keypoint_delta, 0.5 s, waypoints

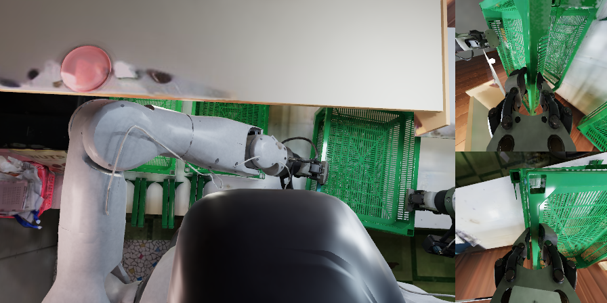R 489 804 3, -10 99 2, -98 -11 18, 15. L 250 798 77, 80 58 -15, -57 81 11, 18. Camera 1072, 0 99 17, 100 0 0

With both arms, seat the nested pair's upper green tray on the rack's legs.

R508502498485498503515502497 L508501496510487498490517502
